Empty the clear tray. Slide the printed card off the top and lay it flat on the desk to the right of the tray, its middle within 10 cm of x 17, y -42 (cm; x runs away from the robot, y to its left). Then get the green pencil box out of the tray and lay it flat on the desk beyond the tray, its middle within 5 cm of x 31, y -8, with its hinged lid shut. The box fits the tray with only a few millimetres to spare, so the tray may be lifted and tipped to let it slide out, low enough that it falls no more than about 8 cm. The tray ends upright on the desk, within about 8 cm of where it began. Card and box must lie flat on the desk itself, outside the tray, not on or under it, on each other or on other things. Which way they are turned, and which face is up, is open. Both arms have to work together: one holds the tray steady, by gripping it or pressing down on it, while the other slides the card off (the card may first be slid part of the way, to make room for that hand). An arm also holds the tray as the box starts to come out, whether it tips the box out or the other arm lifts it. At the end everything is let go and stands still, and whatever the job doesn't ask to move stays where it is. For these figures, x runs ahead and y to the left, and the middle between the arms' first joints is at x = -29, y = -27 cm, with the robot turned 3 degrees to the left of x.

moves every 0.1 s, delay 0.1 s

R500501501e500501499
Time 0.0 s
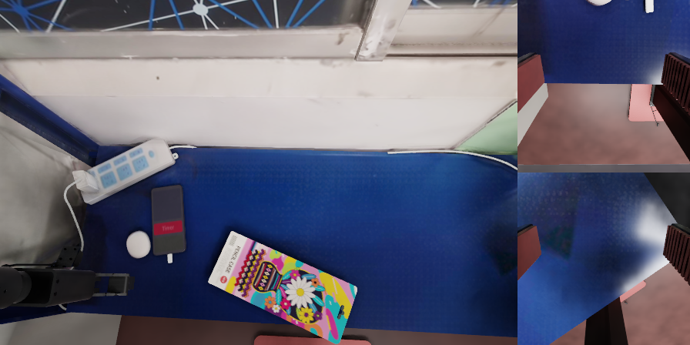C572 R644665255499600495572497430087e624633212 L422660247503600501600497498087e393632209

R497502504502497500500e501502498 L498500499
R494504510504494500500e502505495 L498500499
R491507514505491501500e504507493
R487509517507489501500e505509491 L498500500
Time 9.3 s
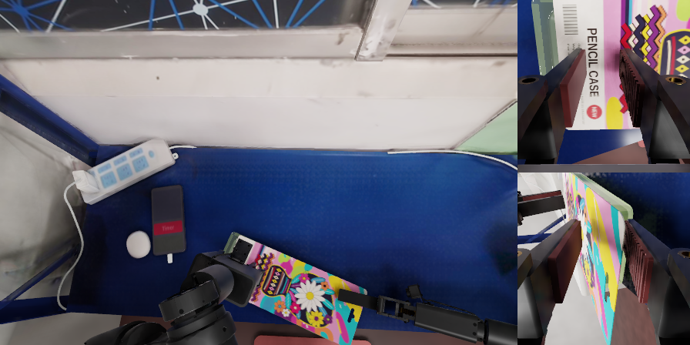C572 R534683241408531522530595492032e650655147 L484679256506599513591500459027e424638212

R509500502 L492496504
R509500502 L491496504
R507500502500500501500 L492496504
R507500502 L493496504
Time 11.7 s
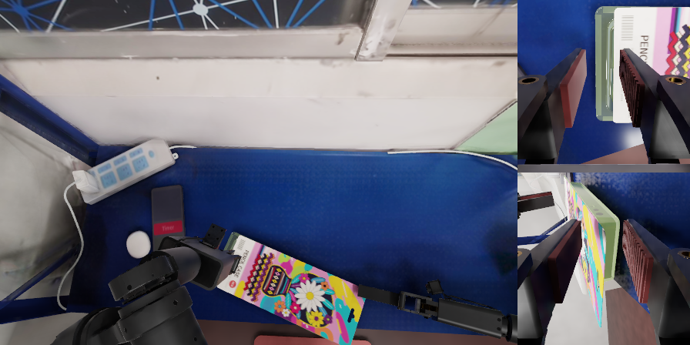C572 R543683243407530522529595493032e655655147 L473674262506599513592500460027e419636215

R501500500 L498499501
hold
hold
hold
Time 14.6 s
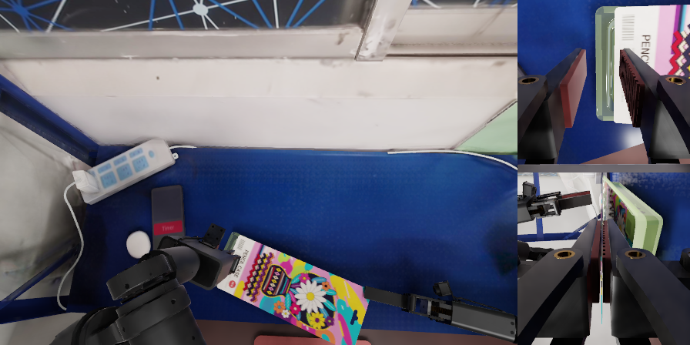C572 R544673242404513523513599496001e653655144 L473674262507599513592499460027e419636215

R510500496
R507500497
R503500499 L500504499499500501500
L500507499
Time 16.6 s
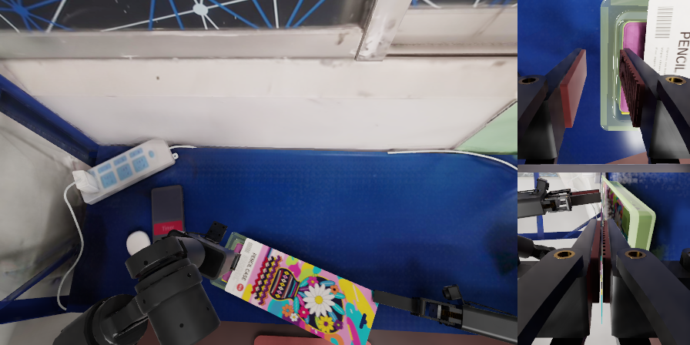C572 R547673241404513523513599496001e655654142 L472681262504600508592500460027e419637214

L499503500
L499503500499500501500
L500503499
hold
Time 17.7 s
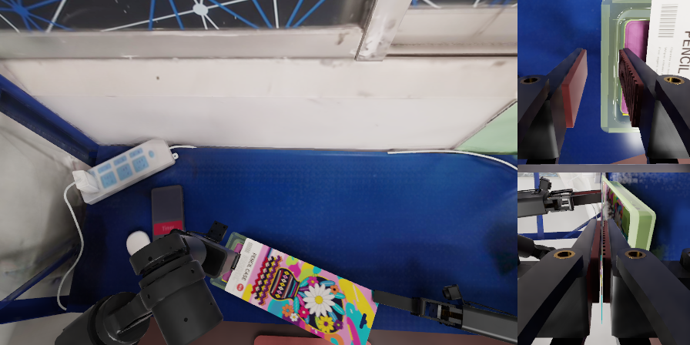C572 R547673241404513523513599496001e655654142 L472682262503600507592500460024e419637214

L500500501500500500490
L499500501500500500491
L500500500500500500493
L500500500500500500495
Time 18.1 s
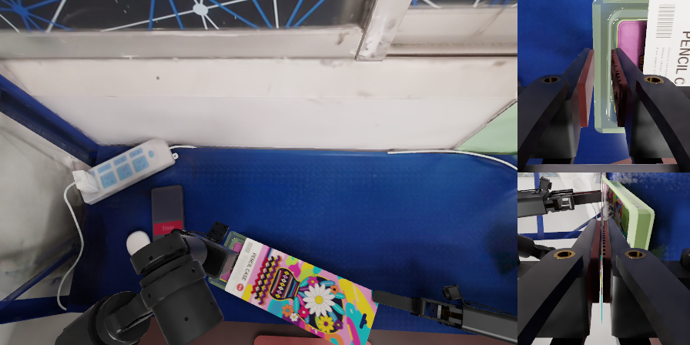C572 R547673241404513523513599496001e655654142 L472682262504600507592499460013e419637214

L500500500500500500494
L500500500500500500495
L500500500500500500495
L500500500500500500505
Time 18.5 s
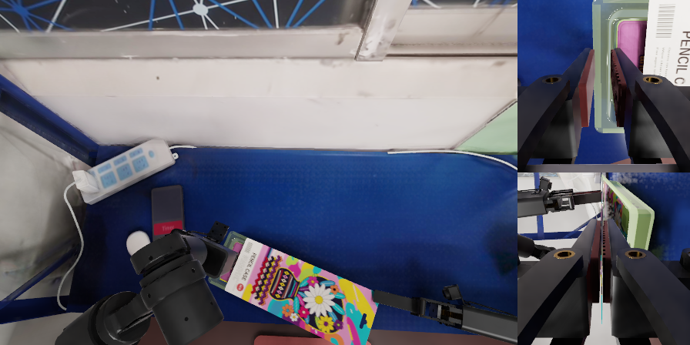C572 R547673241404513523513599496001e655654142 L472682262504600507592500460012e419637214

hold
hold
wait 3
R506502501501505500500
R511504502501510501500
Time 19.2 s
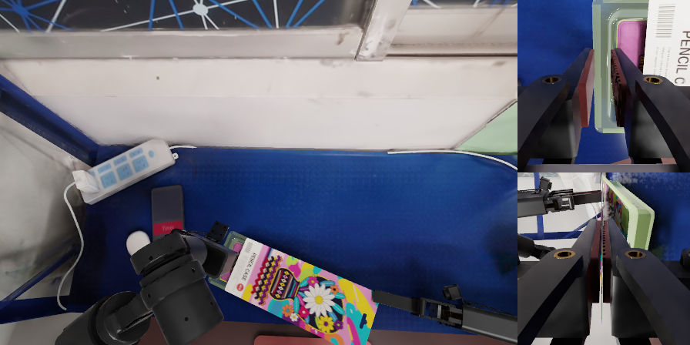C572 R547673241404513523513599496001e655654142 L472682262504600507592500460013e419637214

R513506501500512502500
R514506500500511502500
R514505501499511502500
R514505502499511502500
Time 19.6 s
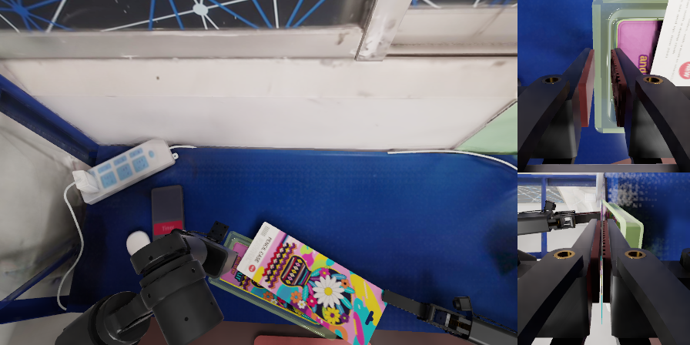C572 R553675241409511539510599497001e651652128 L472682262504600507592500460013e419637214

R510503501500508502500e503493482
R510502501500506501500e511494489
R513503500500505501500
R514503501500505501500
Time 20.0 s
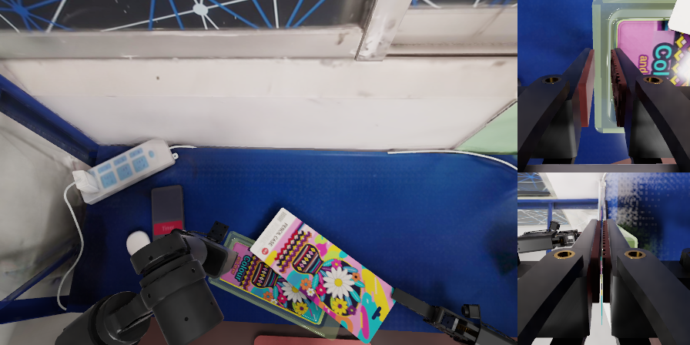C572 R558676242414509550508600496001e650649119 L472682262504600507592500460013e419637214

R515503502499506501500
R514502501500506501500e507493489
R513501502500505501500e513494492
R513501501499504500500
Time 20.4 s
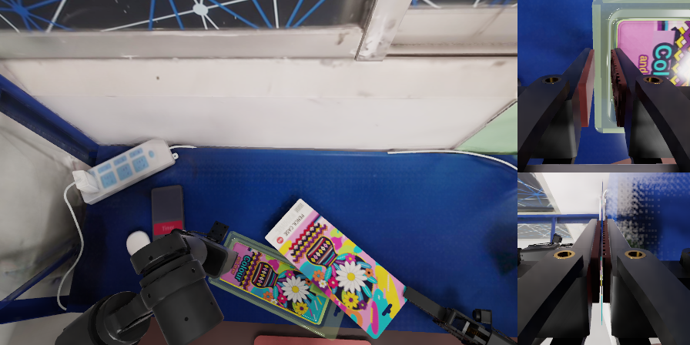C572 R564677243418508557507600496001e650647114 L472682262504600507592500460013e419637214

R514501501500503500500
R514501502500503500500
R515501503499504500500
R515501502500504500500e510495494
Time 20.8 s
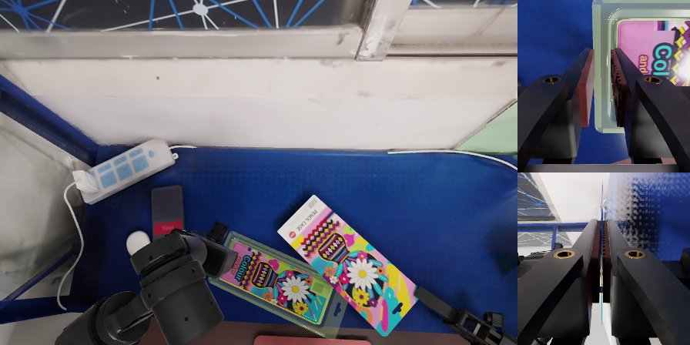C572 R570677243421508560507600495001e652645112 L472682262504600507592500460013e419637214

R512500501500503501500e512495497
R511501500499502501500
R513501501500503500500
R514501502500503500500
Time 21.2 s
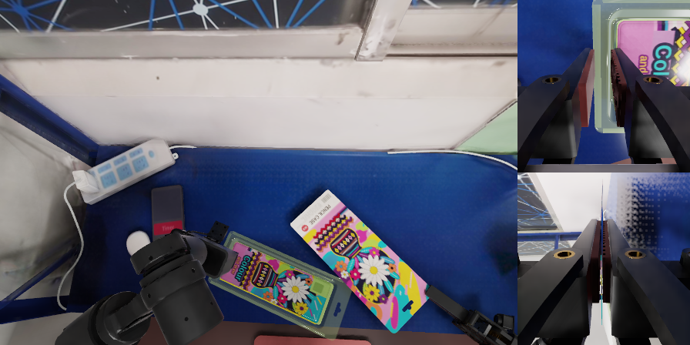C572 R576677243424508564506600495001e654643110 L472682262504600507592500460013e419637214

R514501502500503500500e506496496
R514500503500503500500e507496496
R514501502499503500500
R514501501500503500500
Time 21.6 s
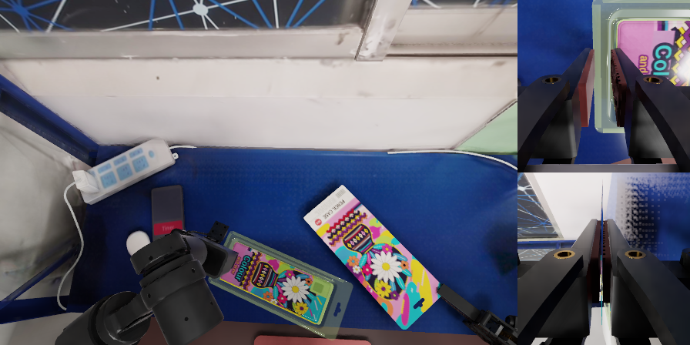C572 R581678244426508567506600495001e655642108 L472682262504600507592500460013e419637214

R514501502500503500500
R514502502499503500500
R514502502499503499500e509496497
R514502502e510496498
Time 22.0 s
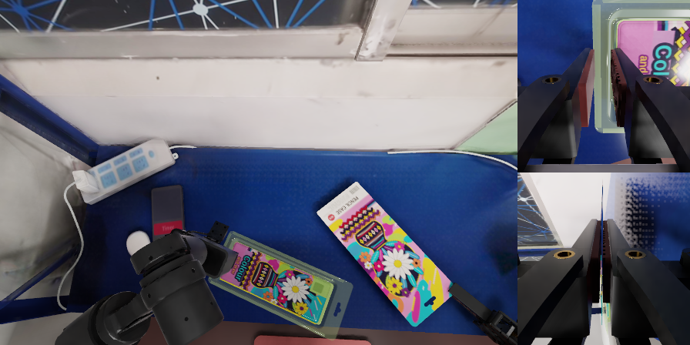C572 R588678245430509571506600494001e655641106 L472682262504600507592500460013e419637214

R514502502499502500500
R512502502499502500500
R512504502499502499500
R513506502498502498500
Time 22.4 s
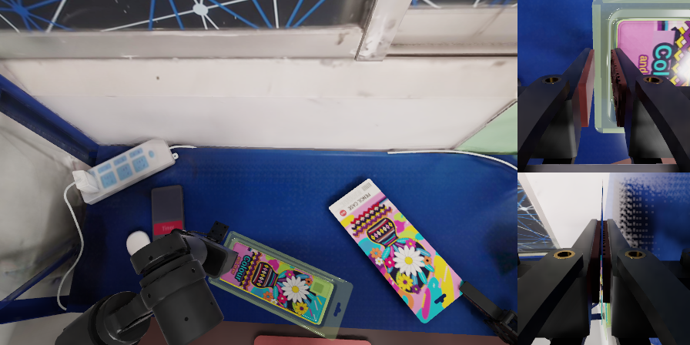C572 R592679245431509572507600493001e657640105 L472682262504600507592500460013e419637214

R513506502498501498500e512496500
R513506502498501497500e513496501
R509504501
R503501500500500499511 L500500500500492500500
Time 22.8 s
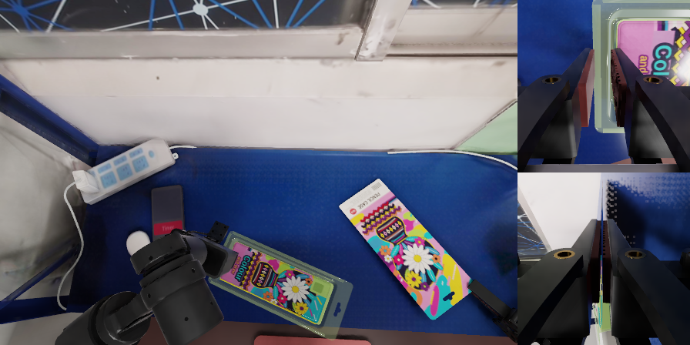C572 R598681246434514573509599490001e661638105 L472682262504600507592500460013e419637214

R500500500500500500511 L500500500500485500500
R500500500516497484515 L500500500500491500500
R500500500532493468509
R501500500535493465516
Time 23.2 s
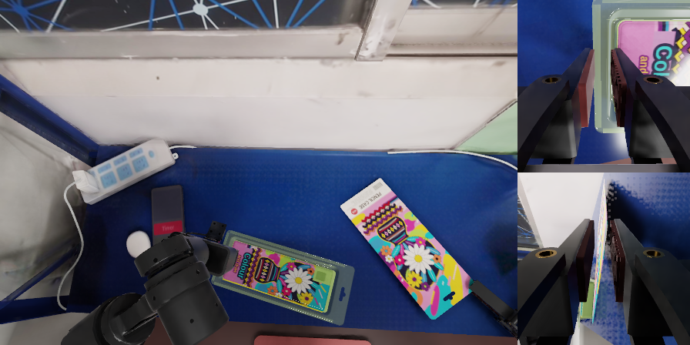C572 R598681246433514573528596507014e659639104 L472682262502600507596500471013e421637213

R501500501535494465513
R500500501531495468525 L500500500500500500515
R500500501528495472518e494501499 L500500500500500500515
R501500500525495475516e501500501 L500500500500500500512
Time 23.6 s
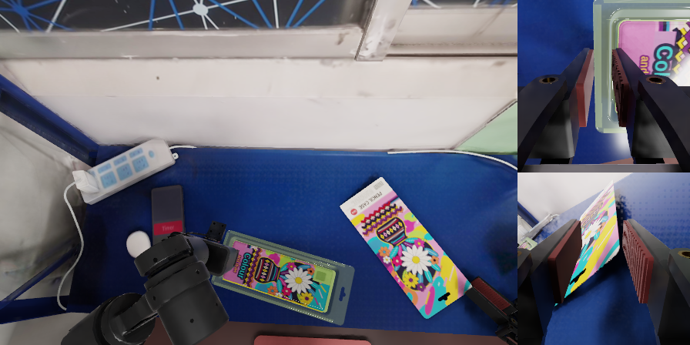C572 R599681246434515573568553551037e651641104 L472682262502600507596500471019e421637213

R501500500521496478507
R499500500511498489500 L500494500
L500488499
Re516497501 L499486499500499500500
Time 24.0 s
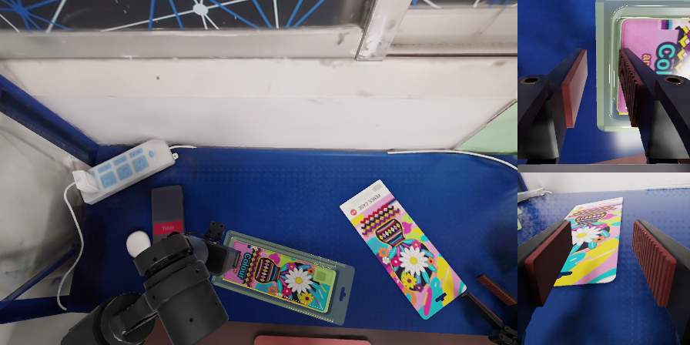C572 R599681246434515574575520563047e650641104 L471681262502600507596500472026e421637214

Re519496501 L499486500
L500489501
R500498500500500500495 L499489500501499499500
R501495500500500500495 L498487498501498500500
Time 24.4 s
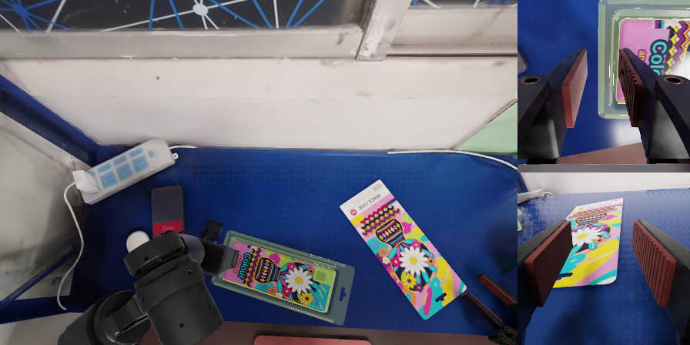C572 R599681246434514574575521563047e653640104 L471676262502600507596500473026e423635216

R500494500500500500490e515495500 L497486498501498500500
R500494500501500500493e516495500 L497485498
R500494499 L497486498501498500500
R500495500 L498486499
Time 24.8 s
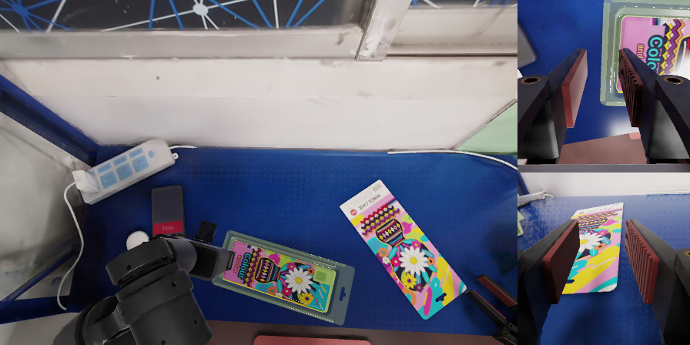C572 R599679246434514574575520563036e656639103 L470670261502600508597500476026e424634217

R500496500 L498490499501499500500
R500499500495501505500 L498490499501498500500
R500500500491502509500 L497487498501498500500
R500501499490502510500 L497486498501498499500e496493507
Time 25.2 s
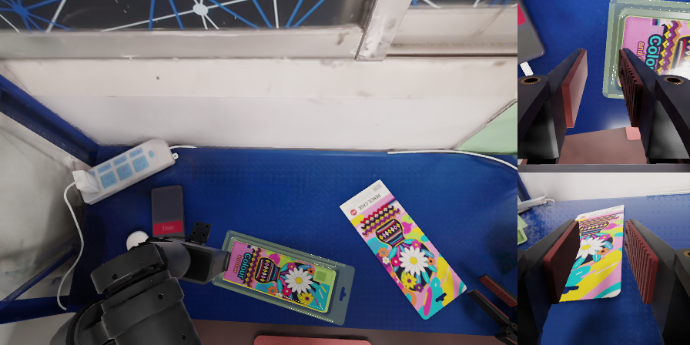C572 R599677246434514574574527562035e657639103 L468665260501600510598501479026e425633219

R500501499490502510500 L497486498501498499500e494492508
R500501500490502510500 L496486498501498500500
R500501499490501510500 L497486498
R500501499491501509500 L498487499501499500500
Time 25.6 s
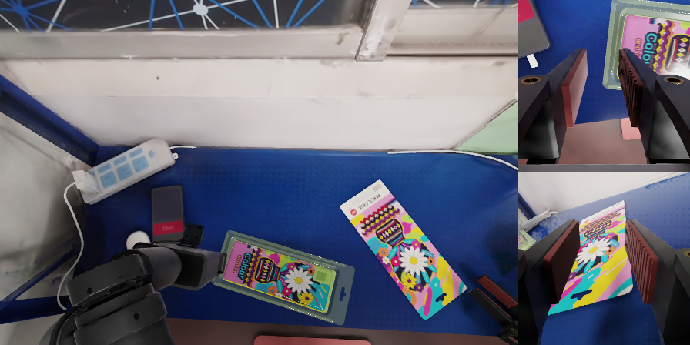C572 R599677246434513574570545555035e659638103 L468661259502599510598500482026e425631221

R500501500493501506500 L498491499e493493506
R500501500494501505500 L498492499501499500500e490492506
R500501499493501506500 L496491500501498500500
R500502499493501507500 L497491499
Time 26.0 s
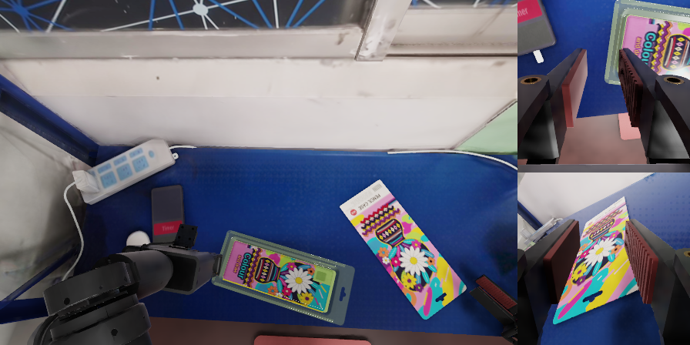C572 R599677246433514573565559548035e662637104 L467656258502599511599500484026e423628224

R500502499494501506500e503499500 L498492499
R500501499495501505500e502499499 L499493499501499500500e491491506
R501502500495501504500 L499494499e487490507
R500501500495501504500 L497494500
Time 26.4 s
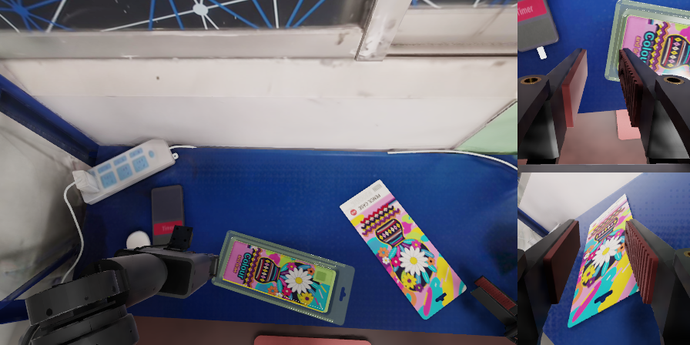C572 R599677246433513573559569541035e663637104 L466653257502599512599499486026e423626226

R500501499496501503500 L498494500500499500500
R500502499496501503500 L498495499
R500502499496501503500 L499496499e488491505
R500502499497501503500 L499496500501499500500e485489506
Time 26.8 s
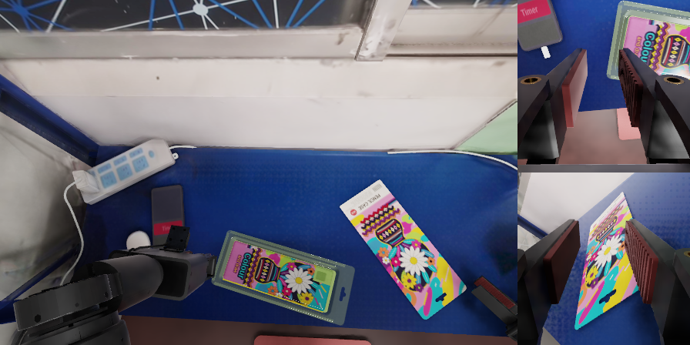C572 R599677246434514573556575537035e664637104 L465651257502599512599499487026e421624227

R500502500497500503500 L497496501
R500502500497500502500 L498497501
R501502499498501502500e501499499 L499497499
R500502499498501502500e499499499 L499497499e488490504
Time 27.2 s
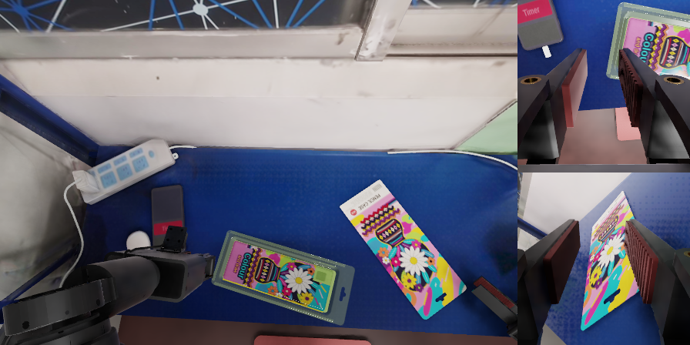C572 R599677246433513573553578534035e665637104 L465649257502599513599499488026e418621229

R500502500497500502500 L499498500e485488505
R501502499 L498498501
R501502499498501501500 L498497500500499500500
R500502499498501502500 L499497500
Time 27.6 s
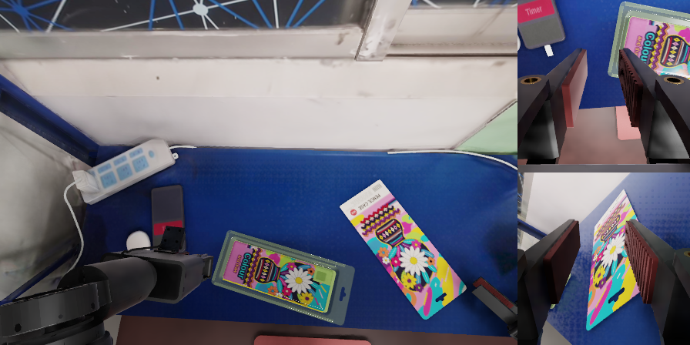C572 R599677246433513573551580532035e664637104 L465648257502599513599499488026e414618230

R500502499498500502500 L500498500e491491503
R500502500497500502500 L500498499e489490503
R501502500497501501500 L498497500501499501500
R500502499498501501500e499499499 L499497500
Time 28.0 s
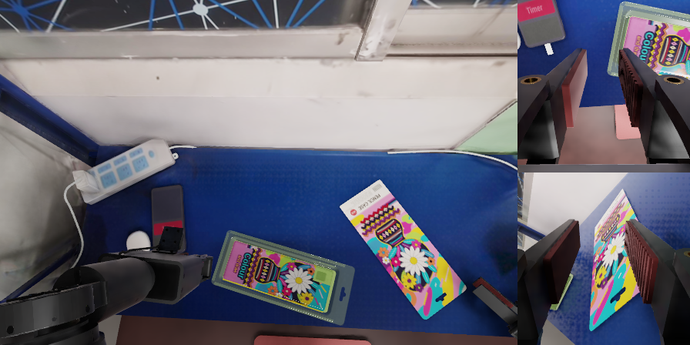C572 R599677246433513573548582530035e665637104 L465647257502599513599499489026e412616231

R499501499498500502500e498501500 L499498500
R500502499483503517500 Le491493501
R501502500468506532500 Le489492502
R500502499480503519500
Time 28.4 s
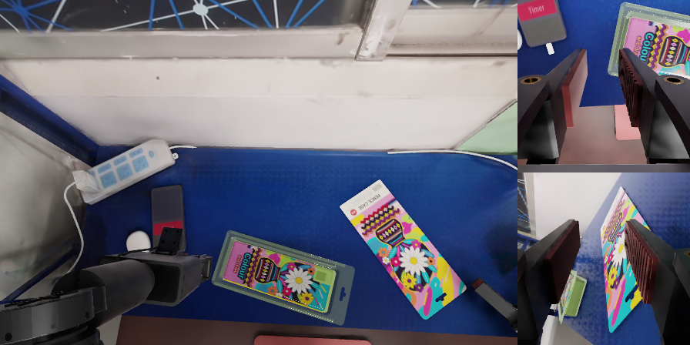C572 R599676246433513574531594512035e665637104 L464647257502599514599500490026e411614232

R500503499496500503500
R500503499
R501503499
R500503499
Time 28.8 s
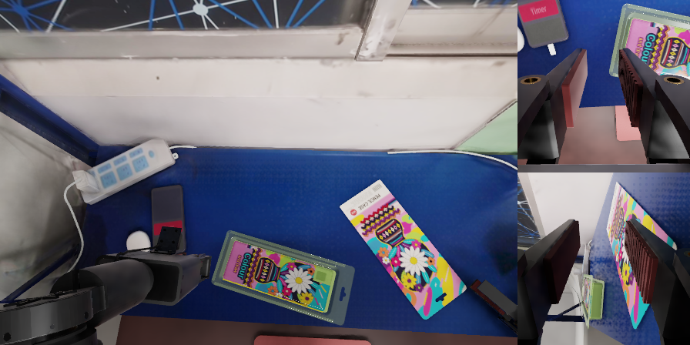C572 R599677246433513573521598502035e669635105 L464646257501599514599500490026e410613232

R500503499
hold
hold
hold
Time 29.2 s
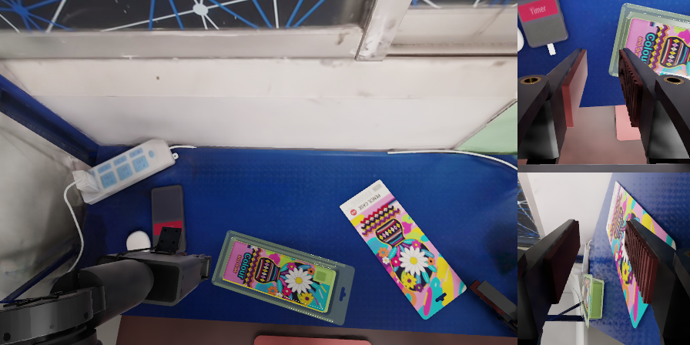C572 R599677246433513573521598501035e670635105 L464646257501599514599500490026e410613232

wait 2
R495499500e499501501
R482495498499496502500e497505505
R466490496499491503500e494511512
R451487495500488502500e490516518
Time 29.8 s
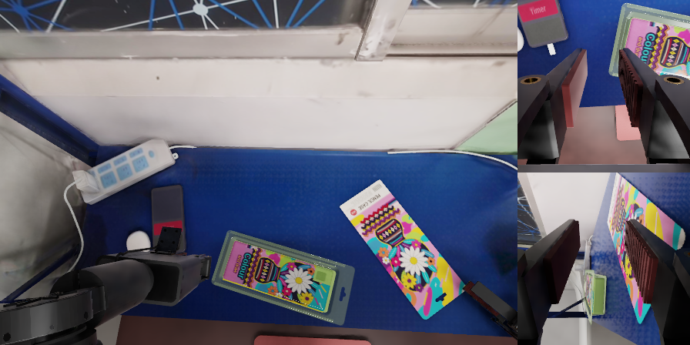C572 R593677245430513570518598500035e669637107 L464646257501599514599500490026e410613232

R443488493498486502500e487519522
R439490490497485501500e485520526
R441495488497485498500e484520528
R445499488495486497500e483519529
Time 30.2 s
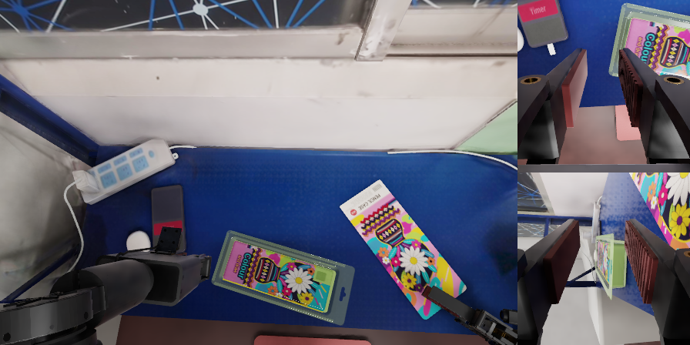C572 R570673243417514554515599498035e664644117 L464646257501599514599500490026e410613232

R452503491495488495500e482517529
R461506494495490494500e483514527
R470507497496493494500e485511524
R479506499497496495500e489508517
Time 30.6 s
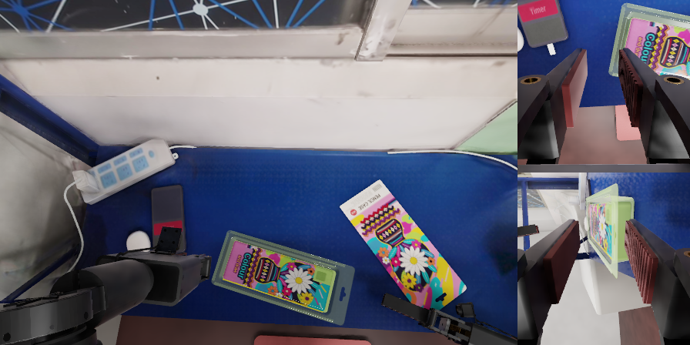C572 R551675239411524538522597491035e658650128 L464646257501599514599500490026e410613232

R488503500498497497500e493504511
R496501501e497502505
R499500501
hold
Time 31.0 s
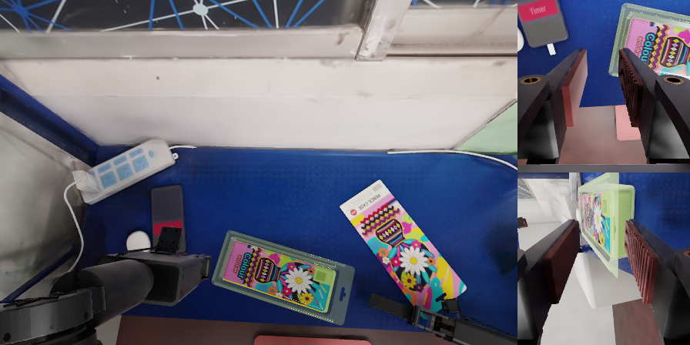C572 R546676239410528534526596490035e655652132 L464646257501599514599500490026e410613232

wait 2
R496504499501500501489
R492509499501500501489
R491509498499500502493
R491508499
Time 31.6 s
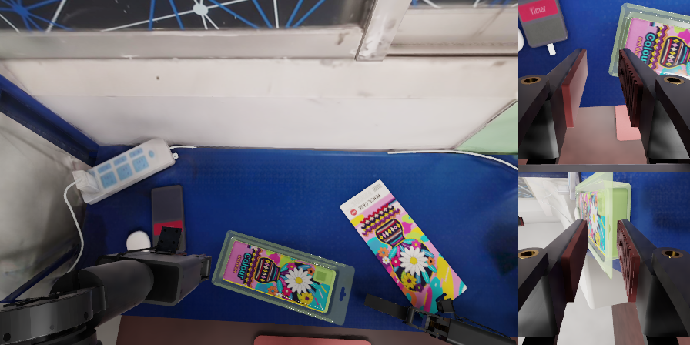C572 R545678239410527534525596491023e654653132 L464646257501599514599500490026e410613232

R490509499500500502500
R491508499
R489505501e501501505
R487502503e502501508
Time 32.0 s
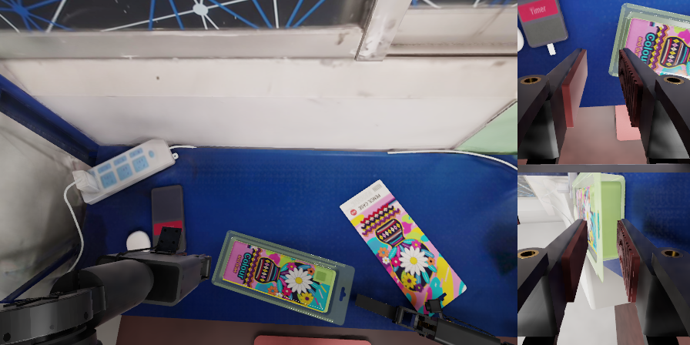C572 R541682239409525534523597491023e650653132 L464646257501599514599500490026e410613232

R488502502
R489501503
R489501503
R489500503
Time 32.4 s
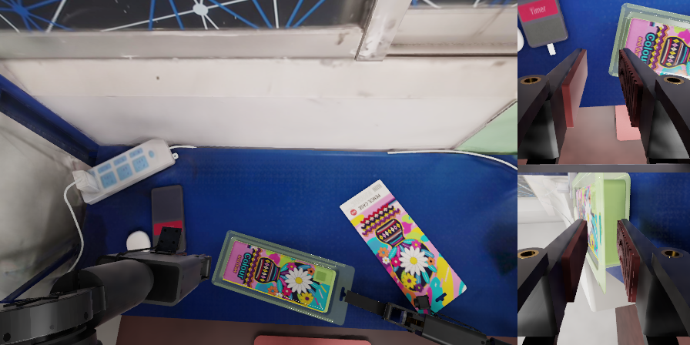C572 R536682240409525534523597491023e650654135 L464646257501599514599500490026e410613232

R492500503e503501508
R496500501e506500506
hold
R499494500501500502491
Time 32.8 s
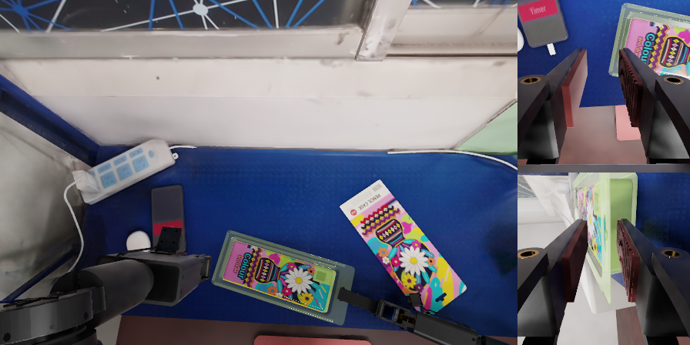C572 R533682241409525534523597491023e650654137 L464646257501599514599500490026e410613232

R499488501502500504491
R499486501501500504493
R499486500501500505500
R499485500501500505500e505499501
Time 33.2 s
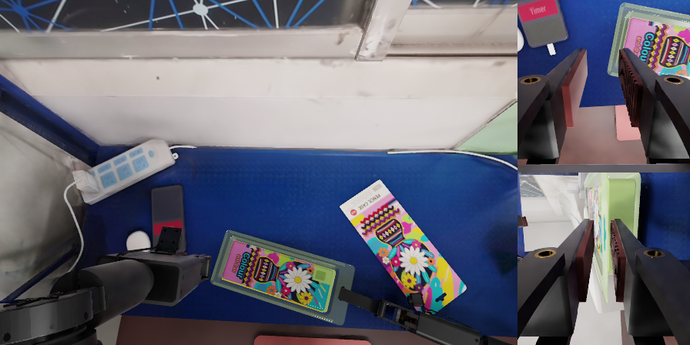C572 R533678242408520534519598494012e649654137 L464646257501599514599500490026e410613232

R499485501500500505500e506499502
R499492500501500502487
R500498500500500500487
R500500500500500500494
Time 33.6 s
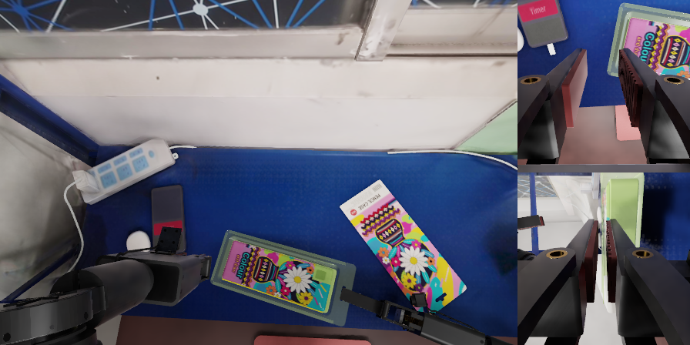C572 R532674242407515535514599495003e650654137 L464646257501599514599500490026e410613232

hold
hold
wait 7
R499496504
R498492509
